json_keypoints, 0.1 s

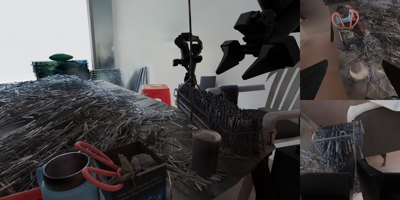R 120 -235 206, -2 49 -87, -97 20 14, 1. L 351 446 283, 75 2 -66, 2 -100 0, 86. Camera 641 804 332, -24 -93 -27, -97 25 0
{"right": {"points": [122.9, -293.2, 311.2, 130.2, -237.0, 204.9, 109.9, -232.7, 207.8]}, "left": {"points": [260.5, 444.1, 362.1, 351.8, 393.1, 282.8, 349.5, 499.1, 282.9]}}

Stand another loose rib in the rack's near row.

{"right": {"points": [100.8, -276.0, 311.6, 112.4, -203.5, 216.2, 92.9, -200.0, 218.6]}, "left": {"points": [260.4, 444.0, 362.1, 351.8, 393.1, 282.9, 349.4, 499.0, 283.0]}}
